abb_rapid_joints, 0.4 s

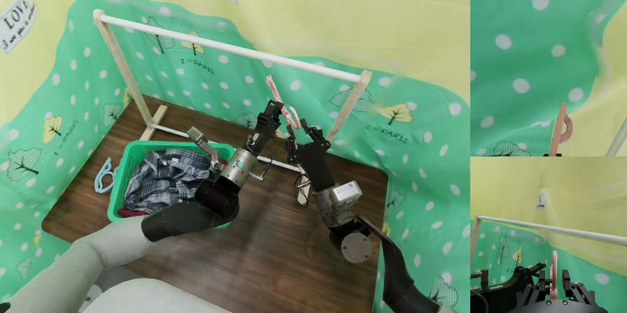R joints 40 55 -68 -113 35 -28 -23, 471 -48 380, 67 62 40, 58 -78 23, 23. L joints -25 20 49 -108 -123 -39 4, 542 4 341, 95 -27 18, -12 22 97, 10. Camera 126 -18 844, 46 14 -88, 30 -96 0
T_ROB_R: MoveAbsJ [40.2,55.4,-68.5,-112.6,35.2,-27.8,-22.8], vmax, fine, tool0;
T_ROB_R: g_MoveTo 23.5;
T_ROB_L: MoveAbsJ [-24.9,20.4,49.2,-108.2,-122.5,-38.8,4.0], vmax, fine, tool0;
T_ROB_L: g_MoveTo 10.0;

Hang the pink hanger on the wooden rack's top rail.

T_ROB_R: MoveAbsJ [40.2,55.0,-68.5,-112.3,34.7,-28.0,-22.8], vmax, fine, tool0;
T_ROB_R: g_MoveTo 0.0;
T_ROB_L: g_MoveTo 0.0;
